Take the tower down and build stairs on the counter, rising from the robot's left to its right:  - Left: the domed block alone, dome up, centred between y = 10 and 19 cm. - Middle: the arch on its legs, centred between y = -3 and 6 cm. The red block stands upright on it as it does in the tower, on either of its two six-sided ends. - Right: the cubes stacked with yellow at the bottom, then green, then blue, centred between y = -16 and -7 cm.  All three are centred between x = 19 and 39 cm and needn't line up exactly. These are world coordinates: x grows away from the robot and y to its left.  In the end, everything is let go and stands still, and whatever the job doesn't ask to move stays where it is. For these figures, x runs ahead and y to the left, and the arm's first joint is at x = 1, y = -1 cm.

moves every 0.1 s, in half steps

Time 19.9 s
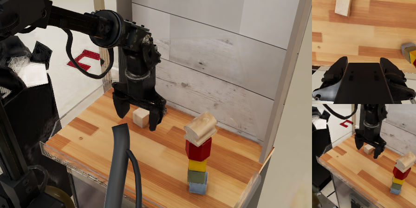C540 R491618378500600506412497547056

R504476496498506500500
R511448489496516502500
R532428477496520502500
R554412467498520498500
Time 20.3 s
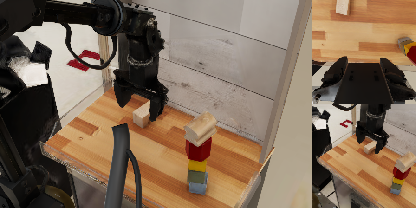C540 R493610377498600503415496553056

R566428460498520498500
R564448458500518498500
R560462458498516500500
R537476470496512500500
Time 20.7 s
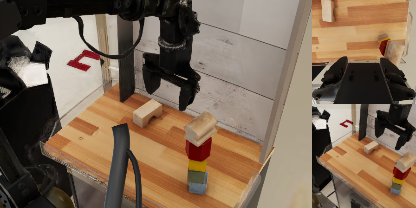C540 R504600371500600505420497560056

R535488473496512500500
R537494472496510502500
R539496468496512502500
R533496471496512502500
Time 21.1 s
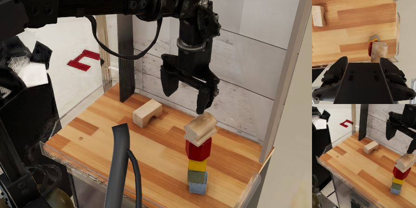C540 R511599368501600504424498565056

R522496478496508502500
R514504483498508502500
R510508485498508502500
R510510485496508502500
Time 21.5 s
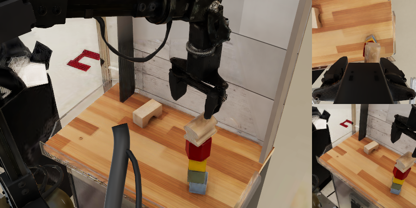C540 R513600366500600503426498567056

R510510485496508502500
R509510487498508500500
R511510487498510500500
R507508487496508502500
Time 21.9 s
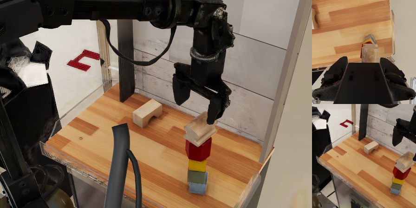C540 R515602366499600502427498568056

R505504488498506500500
R503500490500506500500
R503498490498506500500
R503496490
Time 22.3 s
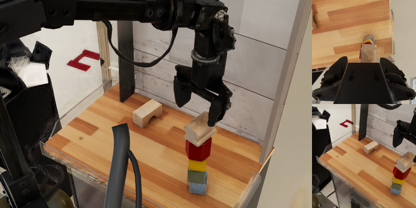C540 R515603365499600501427498569056

R503498490
R503498492
R501498494
hold
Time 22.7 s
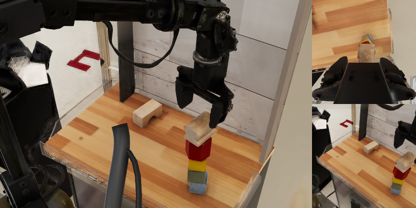C540 R515603365499600501428499570056

hold
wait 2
R502516498
R502534496
R504542496500500500491
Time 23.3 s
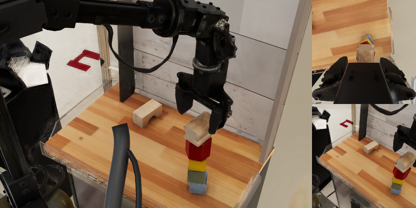C540 R516606364499600501429499571054

R504542496500500500491
R502526498500500500495
R500510502500498500472
R502504502502498500472
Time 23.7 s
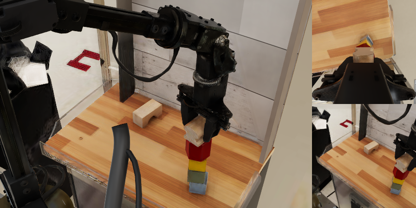C540 R516610363499600500430499571033

R502504502502498500485
R502502502500500498491
R500476502500498500491
R500448502502498500491
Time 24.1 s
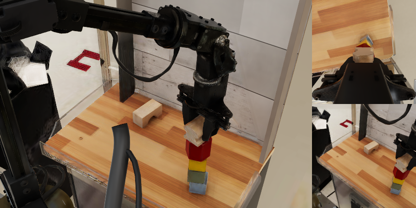C540 R516609363498600500430499571030

R500460500
R504478502
R500492502
R500494502
R500494502
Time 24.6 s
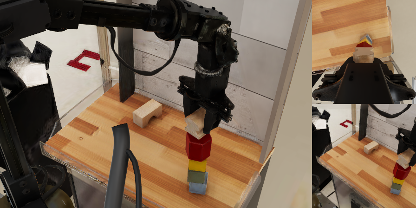C540 R516606363499600500430499571030

R500494502
R500496502
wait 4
R482500516
R466500535
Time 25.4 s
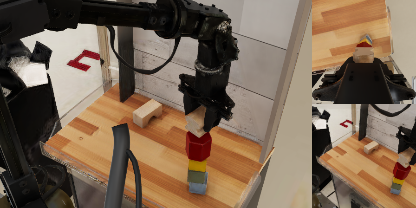C540 R516605364500600501431499572030

R455508546
R448520557
R444528557
R462520538
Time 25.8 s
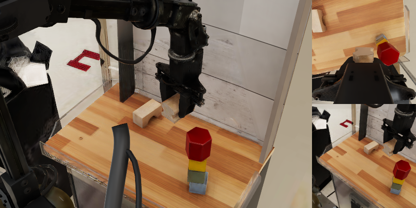C540 R506607373499600500430499572030

R464522537
R457530546
R448534555
R462526538
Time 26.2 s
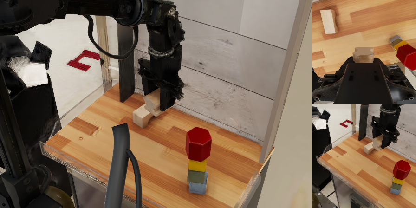C540 R499611381499600500430499572030

R464528537
R457534544
R447540551
R462528536
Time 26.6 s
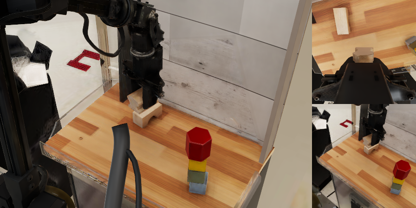C540 R491616388499600499430500572030

R464530535
R459536544
R451542551
R462532536
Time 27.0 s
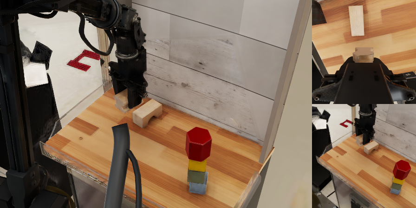C540 R484622396499600499430500571030

R466534535
R461540544
R453550548
R467536531
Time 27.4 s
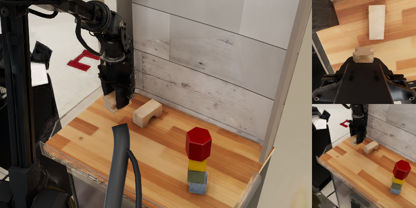C540 R478629403500600498430501571030

R471538525
R476542524500502502490
R476542524
R476536520
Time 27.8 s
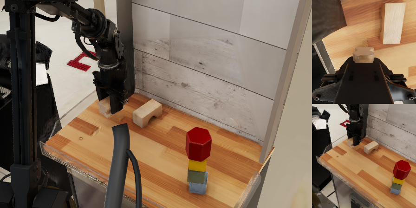C540 R474635407499600498429501571030

R482524514
R489522509
R491524505
R493524505
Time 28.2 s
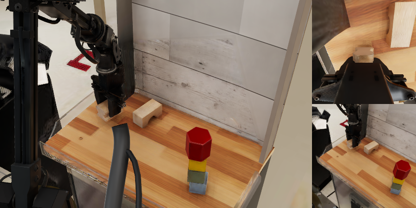C540 R473639408499600498429501571030

R491522505
R491520505
R491518505
R494520503
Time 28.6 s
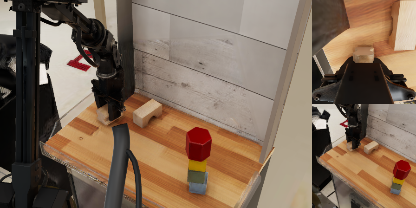C540 R473642408499600498429501571030

R493514505
R494510503
R494506503
R494506503
R494506503
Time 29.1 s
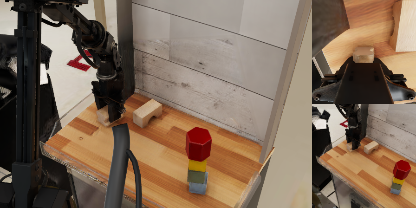C540 R473643408499600498429501571030

R494506503
R496504502
R494504499
R498504502
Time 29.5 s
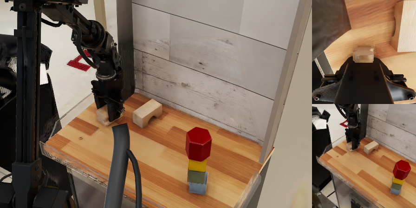C540 R473643409499600499430500571030

R498504500
hold
hold
hold
R500500498500500500518
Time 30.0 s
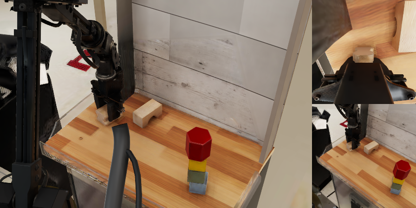C540 R473643409499600499430500571032

R500496500500500500518
R500476500500500500521
R502454502500500500510
R515450487500500498505
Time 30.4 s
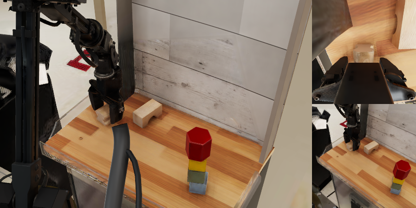C540 R472641409499600498430500571055

R526448476
R551456477502498498500
R567472476
R572480479
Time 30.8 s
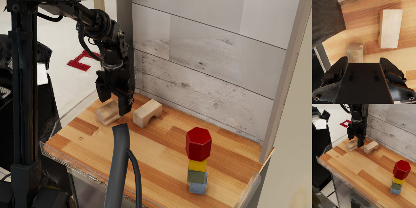C540 R478635406499600500428499570055

R565484488500500500500
R555490497
R548492503
R540494500
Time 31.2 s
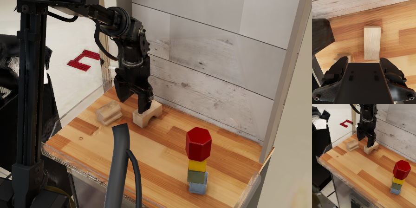C540 R487633406499600501428499569055

R528498497498498498500
R522500500
R520502502
R518502504
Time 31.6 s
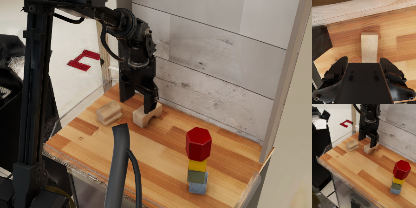C540 R490634408499600501427499569055

R520500502
R520502502
R518502502498498500500
R514498499
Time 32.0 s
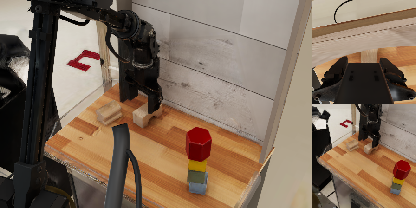C540 R491636410499600501427499568055

R511496495
R511494493
R511492495
R511492495
R511494493
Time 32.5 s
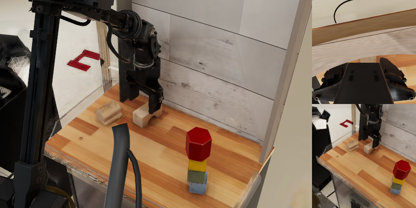C540 R492636409499600501427499568055

R506496497
R502494500
R502496498
hold
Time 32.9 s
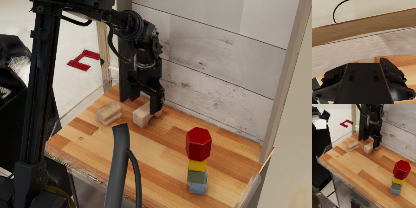C540 R492636409499600500427499568055

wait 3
R502518498
R502536496
R502544496500500500490
R502546498500500500490
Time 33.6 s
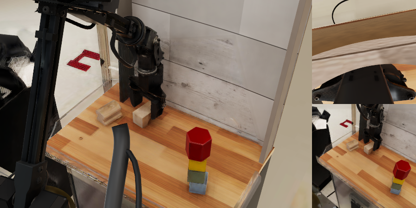C540 R493640409499600500427499568049

R500530498500500500495
R500514498500500500473
R500508498502500500473
R502508500502500498485
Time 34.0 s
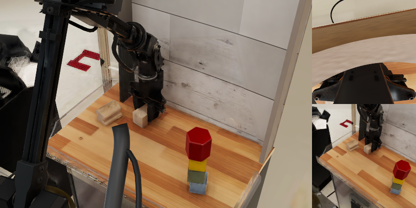C540 R493643408499600499427500568029

R502506500502500498491
R500478500502500500491
R500452500502500500491
R500466498
R502480502
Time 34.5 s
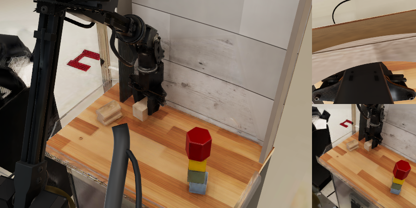C540 R493638409499600501426499568029

hold
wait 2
R507498475
R517496451
R515496465
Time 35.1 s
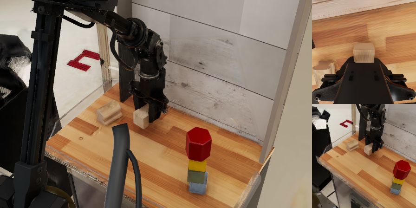C540 R495638402498600497426500567029

R517500474
R513506469
R513506467
R513506475
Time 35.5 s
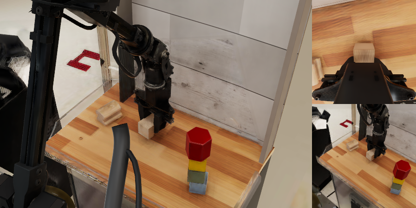C540 R497639396498600498426500567029

R510504485
R507508495
R504512500
R502514500
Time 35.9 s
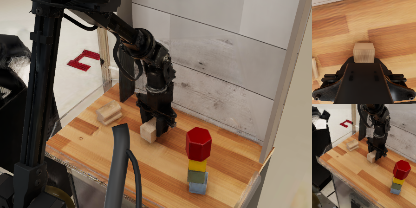C540 R498640394499600499426500567029

R502518500
R502518500
R502520498
R502514498
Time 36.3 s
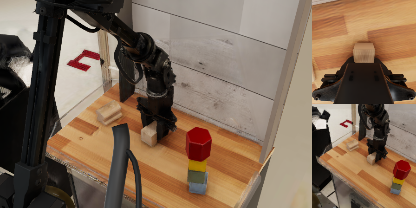C540 R498642394499600499426500567029

R502506500
hold
R502504502
R502504502
R500504500
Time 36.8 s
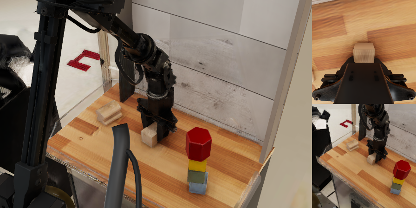C540 R498643394500600500426500567029

hold
hold
hold
R500500500500502500518
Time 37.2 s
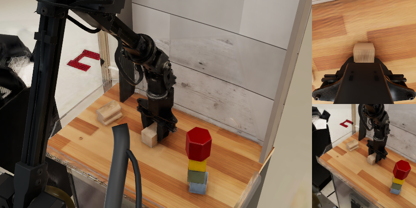C540 R498643394500600500426500567031

R502498500500502500518
R500474500500500500522
R498452500500500500511
R504420496500504500506
